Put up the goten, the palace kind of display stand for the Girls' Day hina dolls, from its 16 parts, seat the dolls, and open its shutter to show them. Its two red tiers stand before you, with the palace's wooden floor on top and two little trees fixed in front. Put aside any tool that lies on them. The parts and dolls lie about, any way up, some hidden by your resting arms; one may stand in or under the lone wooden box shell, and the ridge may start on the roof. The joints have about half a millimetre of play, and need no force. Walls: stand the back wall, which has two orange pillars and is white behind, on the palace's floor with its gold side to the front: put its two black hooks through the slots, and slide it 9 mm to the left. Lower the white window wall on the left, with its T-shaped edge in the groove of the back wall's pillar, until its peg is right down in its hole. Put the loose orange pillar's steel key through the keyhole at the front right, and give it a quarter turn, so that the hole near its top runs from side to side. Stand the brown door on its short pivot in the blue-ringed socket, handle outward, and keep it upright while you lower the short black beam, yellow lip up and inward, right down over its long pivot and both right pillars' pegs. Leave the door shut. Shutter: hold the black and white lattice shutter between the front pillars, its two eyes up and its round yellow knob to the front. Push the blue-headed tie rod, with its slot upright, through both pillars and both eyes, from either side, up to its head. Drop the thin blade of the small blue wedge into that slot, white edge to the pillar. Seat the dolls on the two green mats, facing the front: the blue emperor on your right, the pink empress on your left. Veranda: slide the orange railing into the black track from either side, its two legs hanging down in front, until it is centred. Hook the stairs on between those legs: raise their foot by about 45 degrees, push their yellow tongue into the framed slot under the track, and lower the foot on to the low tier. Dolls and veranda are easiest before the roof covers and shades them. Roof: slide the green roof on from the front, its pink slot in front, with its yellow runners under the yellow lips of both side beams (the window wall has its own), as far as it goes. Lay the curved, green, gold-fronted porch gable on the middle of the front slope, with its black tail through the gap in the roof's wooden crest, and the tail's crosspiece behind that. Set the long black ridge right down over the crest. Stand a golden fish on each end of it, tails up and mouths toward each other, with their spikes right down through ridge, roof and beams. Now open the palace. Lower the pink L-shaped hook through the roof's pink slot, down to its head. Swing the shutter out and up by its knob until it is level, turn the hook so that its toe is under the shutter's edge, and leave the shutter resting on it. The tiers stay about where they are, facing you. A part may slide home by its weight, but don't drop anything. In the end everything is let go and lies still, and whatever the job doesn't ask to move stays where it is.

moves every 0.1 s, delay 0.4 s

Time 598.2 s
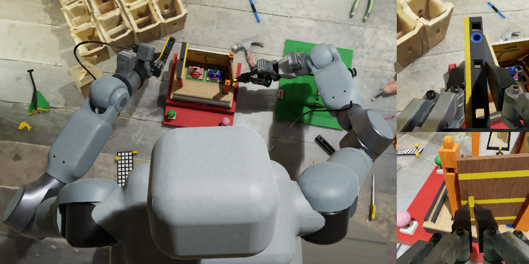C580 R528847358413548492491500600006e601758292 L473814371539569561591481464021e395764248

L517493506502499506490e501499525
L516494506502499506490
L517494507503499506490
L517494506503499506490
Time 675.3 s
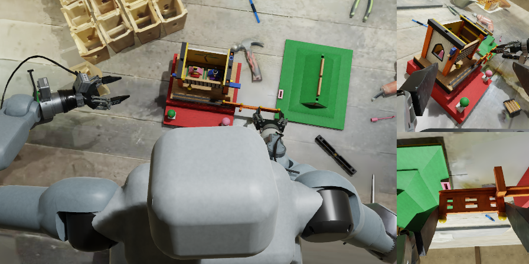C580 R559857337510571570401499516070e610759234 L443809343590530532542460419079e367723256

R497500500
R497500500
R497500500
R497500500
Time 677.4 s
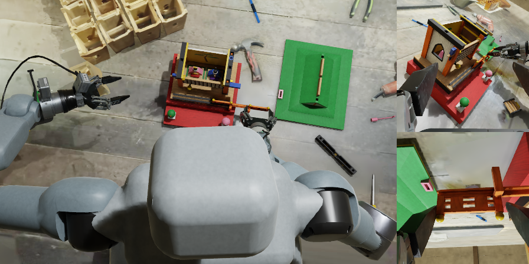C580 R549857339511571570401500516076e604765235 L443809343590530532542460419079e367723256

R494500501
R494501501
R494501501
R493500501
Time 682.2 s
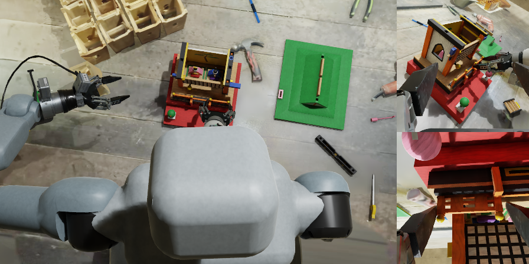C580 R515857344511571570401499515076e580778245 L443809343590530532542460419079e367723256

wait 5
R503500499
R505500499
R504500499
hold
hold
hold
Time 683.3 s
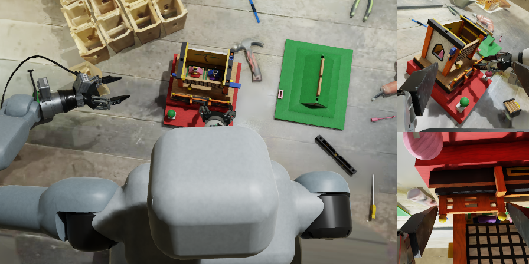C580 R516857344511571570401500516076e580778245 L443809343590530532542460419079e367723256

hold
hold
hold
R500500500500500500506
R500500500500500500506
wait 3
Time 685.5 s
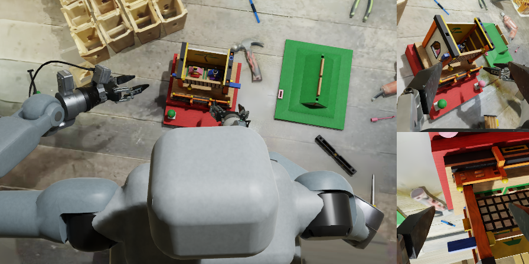C580 R524844340487578561404476511081e603765240 L460795344571555543570445455071e363704250

R533491483493495518500 L530495488489491503500
R533493479493496517500 L530497487489491503500
R534495473492496516500 L529501486488491503500
R532495469492496516500 L529504485488490503500e516550519
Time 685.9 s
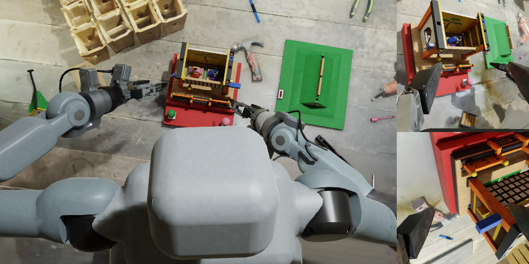C580 R535838337459576551415448510081e623746239 L471791340560568542580443479071e363707252

R533497466493496515500 L529512482487489504500e523558521
R532498463493497515500 L531518477486488503500
R532498461492497515500 L533529470484487504500
R531498460492497514500 L535539464482486505500
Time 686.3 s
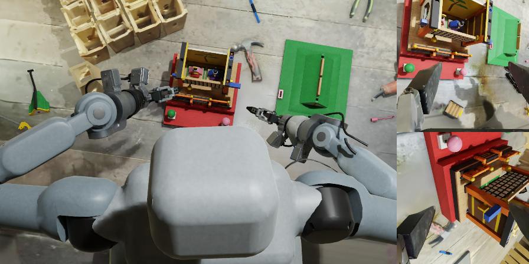C580 R546833327436566541432428510081e634728239 L481794335549579537585447502071e368723259

R528499463493497512500 L533546462482486505500
R525500463494497511500 L529551462482486505500
R521501470495498509500 L526554461483487506500
R518502474495498507500 L524555462484488506500
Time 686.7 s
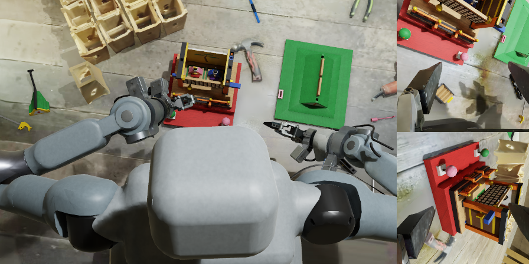C580 R557829311419550530452413515081e638717240 L494807323534591525584459534071e384748268

R512501481496499506500 L522556462484489505500e533524502
R510501488498500504500 L520556462485489505500e530519501
R505501494 L518556464486489505500
R502502497 L518557463486489505500
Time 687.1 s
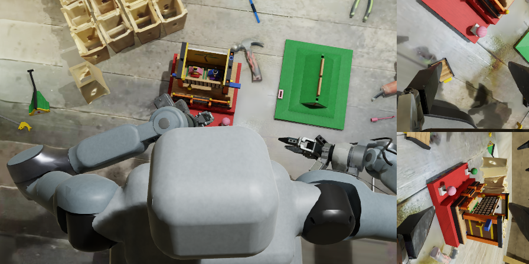C580 R564828299412540524464409519081e638716240 L504828308524597509578475557071e400764271

Re501499507 L515554466488490505500
Re501499507 L514550469489492505500
L510543478492495503500
L507538485496497502500
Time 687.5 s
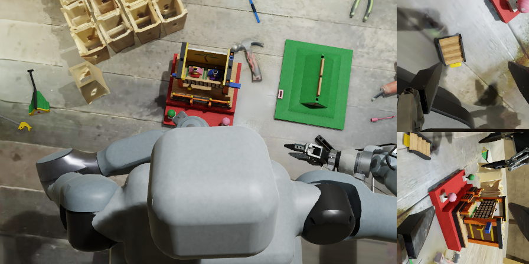C580 R566828297411538524466408520081e638717240 L511847296519598495570490571071e411771269

L503529490498498502500
L504521491498499501500
L503511495
L501504497e500499504
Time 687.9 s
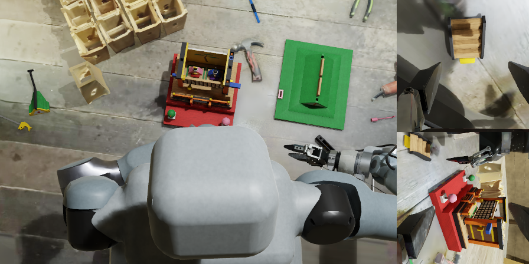C580 R565828297411538524466408520081e638716241 L516864287515598487564501577071e420776265

L502500499e499499505
hold
hold
hold
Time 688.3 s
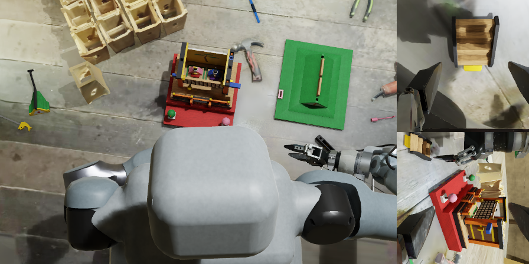C580 R566828297411538524466408520081e638716241 L517869285515598485563503578071e423777264

L500503500
L501506499
L502507498
L503504497
L503505497499500499500
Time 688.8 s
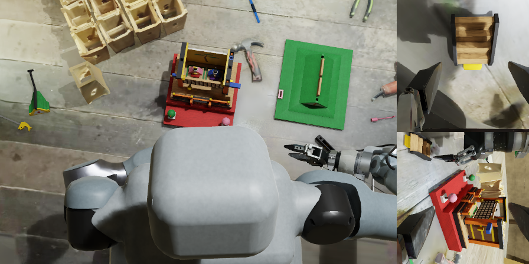C580 R566828297411538524466408520081e638716241 L517870285515598485563502578071e423777265

L503506498
L502507498
L503504499
L503504499
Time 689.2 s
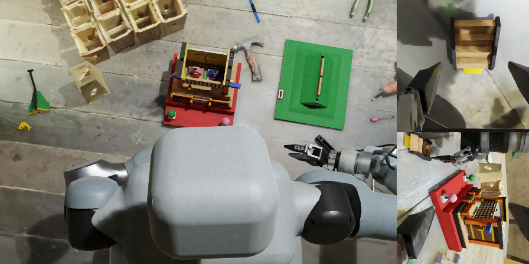C580 R566828297411538524466408520081e638716241 L517872285515598485563502578071e423777264

L503506499
L502506498
L503506498
L503506498
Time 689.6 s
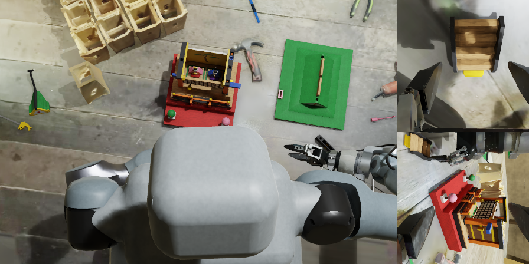C580 R566828297411538524466408520081e638716241 L517874285515598485563502578071e424778264

L503506498e500500502
L502506498
L502507499
L503506498
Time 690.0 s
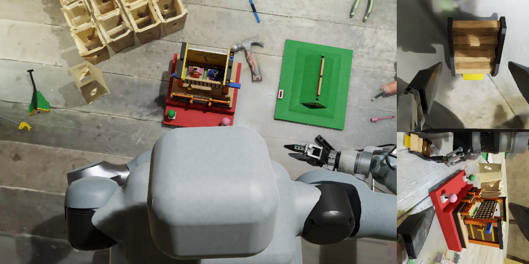C580 R566828297411538524466408520081e638716241 L518877284515598485562502578071e425778264

L503503498500500499460
L502500498500500499460
L501500498500500499460
L500500499500500499460
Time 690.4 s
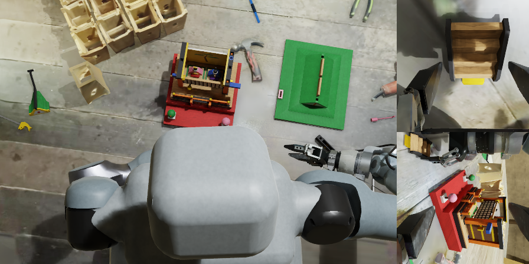C580 R566828297411538524466408520081e638716241 L518880284515598485562502578071e426778264

L501500499500500500460
L501500499500500500460
hold
hold
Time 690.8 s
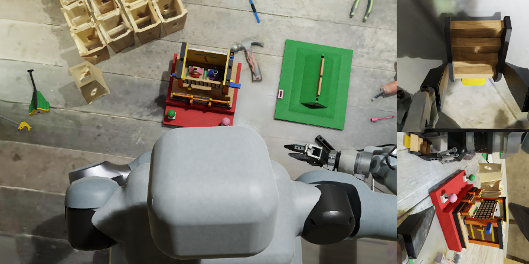C580 R566828297411538524466408520081e638716241 L519880284516598485562501578055e426778264

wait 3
L501490502501502499490
L502481506503503498490
L505472515507505497490
L506469520510506496490
L509472530515510493490
L511477539519513491490
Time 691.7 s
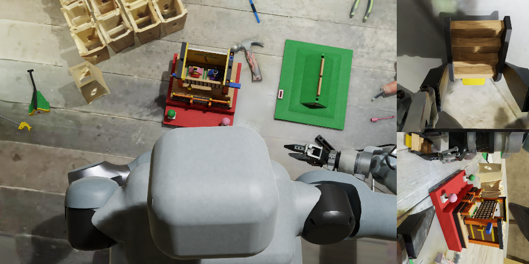C580 R566828297411538524466408520081e638716241 L519877285517598487564500577055e424777264

L512478543522515490490
L513476544522515490490e481492501
L515472541522515489490e482492500
L517468542522514488490
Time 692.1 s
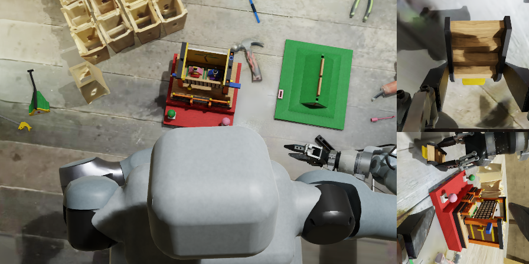C580 R566828297411538524466408520081e638716241 L522867297525597504572479566055e418775267

L516466540522515488490
L517465539522515488490
L519462536522514488490
L520460533521514489490e491493506
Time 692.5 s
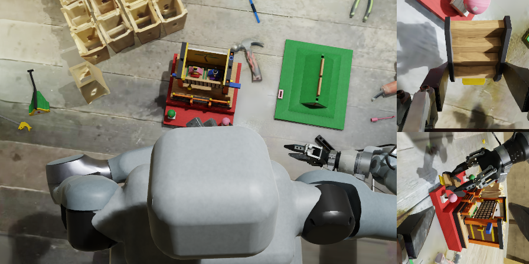C580 R566828297411538524466408520081e638716241 L529854317546584530577446533055e410770269

L521458531521514489490e494494506
L521457533522514488490
L523454529522514488490
L523454524521513488490
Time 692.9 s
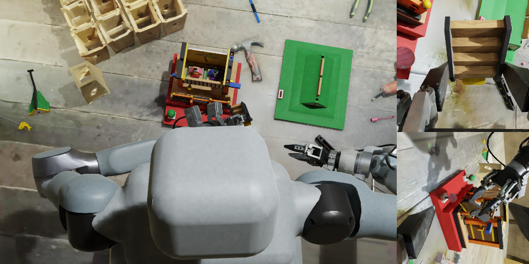C580 R566828297411538524466408520081e638716241 L537840329565565540571429501055e405766273

L526451518522514488490
L528450517522514488490e512502514
L530448511522514489490e516504514
L531446508522513489490
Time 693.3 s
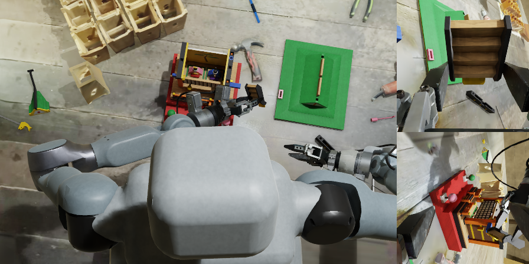C580 R566828297411538524466408520081e638716241 L549818341585534540550423460055e405765278

L532444500524513490490
L532445494524513491490
L532449483524514493490
L532451477525514494490e521499519
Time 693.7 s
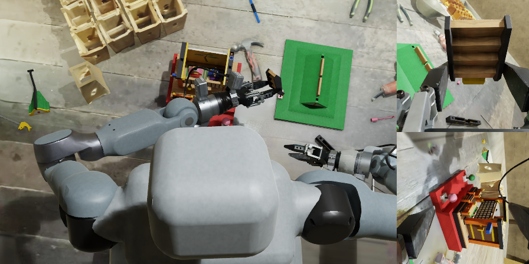C580 R566828297411538524466408520081e638716241 L560799343595511530529433432055e409764285

L530456466525514496490e518499516
L527460461524513497490
L521469452525514499490
L517477444525515502490
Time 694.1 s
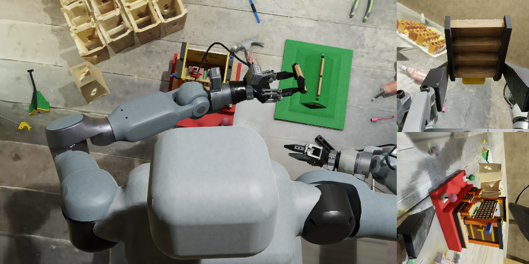C580 R566828297411538524466408520081e638716241 L573778336599493510506460409055e416763294

L507492441524515505490
L501501439524515507490e498489512
L491517442523515510490e493489509
L484524445522515511490
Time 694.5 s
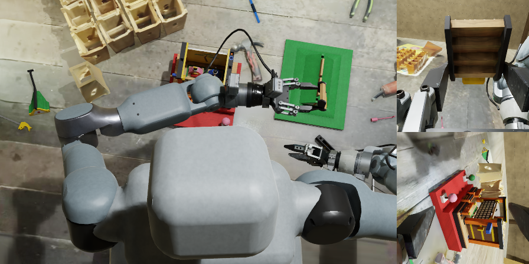C580 R566828297411538524466408520081e638716241 L581768318599494488487494401055e420760300

L475534454520515512490
L470539459518515513490
L465545471517514513490
L463545476517515512490e491488506
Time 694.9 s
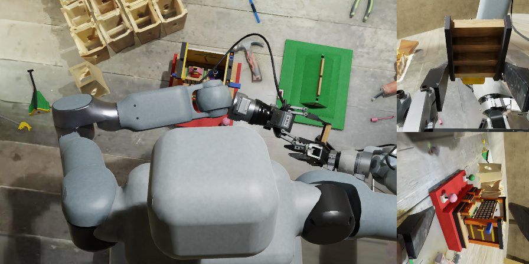C580 R566828297411538524466408520081e638716241 L579774295594515469466524409055e418755306

L460548486516514513490e491489504
L459547490514513512490
L456547498514512512490
L455546502514512512490
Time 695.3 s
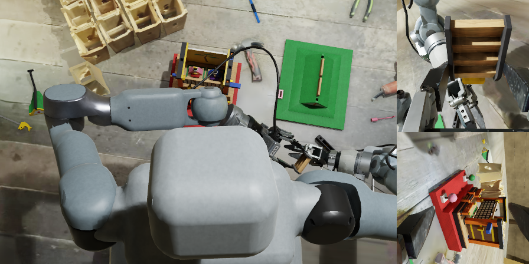C580 R566828297411538524466408520081e638716241 L565793282580541457442537427055e415748310

L455544509514512511490
L454544512513512511490
L452543519513512512490
L452540522514512511490e495493502
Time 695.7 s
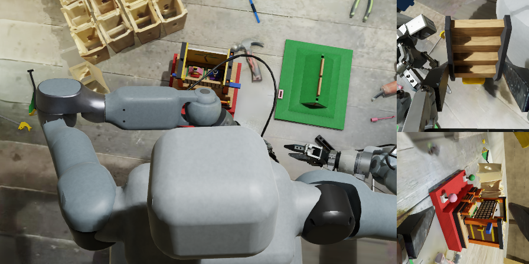C580 R566828297411538524466408520081e638716241 L547813281563563455424538448055e412743312

L453538527514511510490e494494500
L454536527513510510490
L453533532513510511490
L452530535514510511490
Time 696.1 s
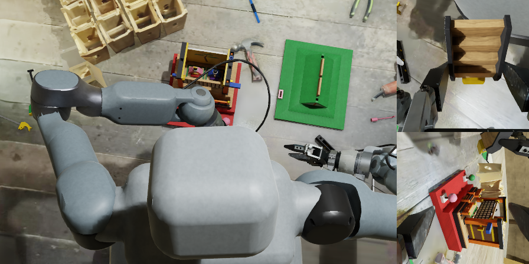C580 R566828297411538524466408520081e638716241 L528830288544581460411534471055e410738315

L453527539514510510490
L453525539514510510490
L456521540514509509490e494495499
L460517537512508509490e494497498
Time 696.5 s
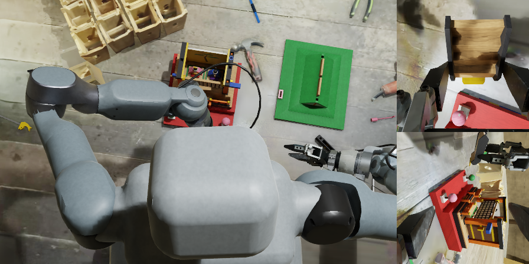C580 R566828297411538524466408520081e638716241 L507845302524594474403522493055e409734317

L469513531510506507490
L476510527509505506490
L501507521507504505490
L524506518506504504490
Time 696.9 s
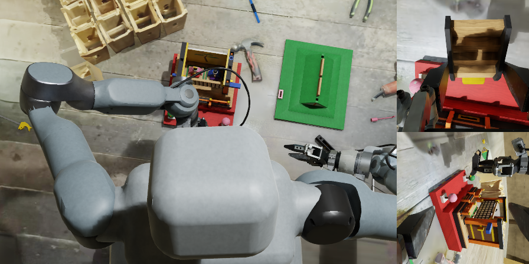C580 R566828297411538524466408520081e638716241 L491853316510599488401511507055e408731318

L533510518504503501490
L523517521
L514517519
L511512515
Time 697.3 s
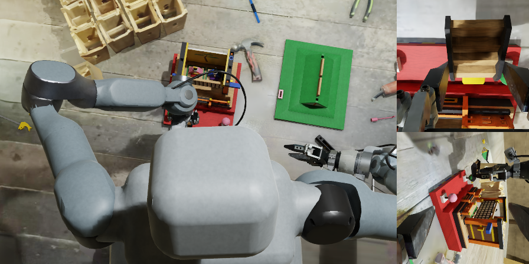C580 R566828297411538524466408520081e638716241 L492857326502600499401502515055e413733320

L506506508e505508497
L504501503e500506497
hold
hold
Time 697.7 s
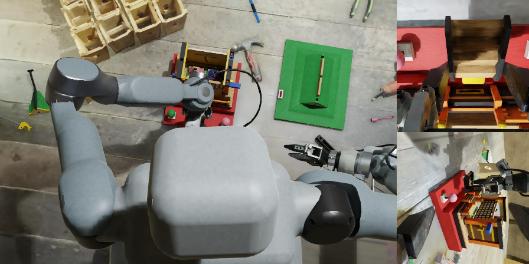C580 R566828297411538524466408520081e638716241 L497862331502600500401502516055e421736322

hold
L501499503501499500490
L500498505
L501498504
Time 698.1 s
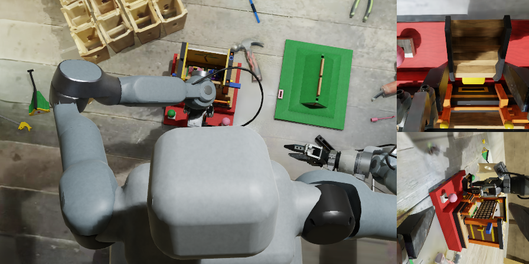C580 R566828297411538524466408520081e638716241 L498863332502600500401502515055e422738321

L501498502
hold
hold
hold
L501499502
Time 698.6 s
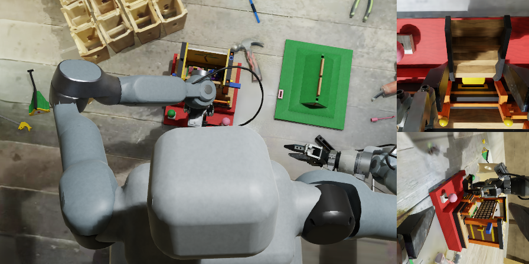C580 R566828297411538524466408520081e638716241 L498862333502600501401501515055e422738321

L501499503
L501500504
L501500504
L502500503
L502500504
L502499505
L502499505e499505497
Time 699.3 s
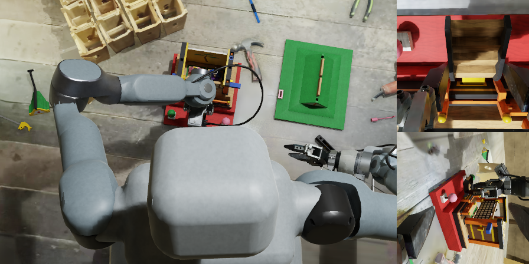C580 R566828297411538524466408520081e638716241 L498862334501600501401501514055e422738321

L502499506e499506496
L503499507
L502499506
L502499507
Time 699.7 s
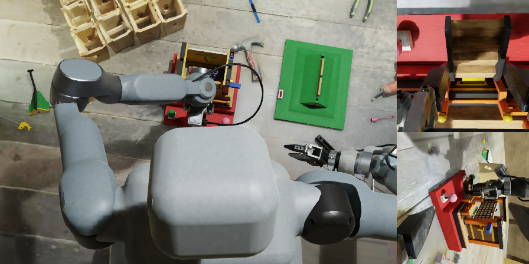C580 R566828297411538524466408520081e638716241 L498862334501600500401501515055e422738321

L500500500
L500500500
hold
hold
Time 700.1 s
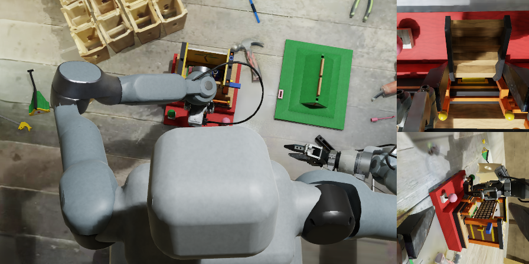C580 R566828297411538524466408520081e638716241 L498862335502600500401502515055e422739320

hold
L500499499
L499499498501500501490
L499499499
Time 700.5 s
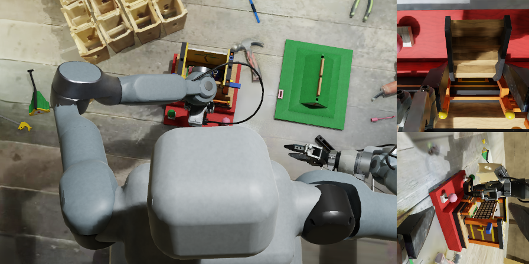C580 R566828297411538524466408520081e638716241 L498862335502600501401501514055e422739320

L500500500
L500500500
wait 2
L501501501
L501501501
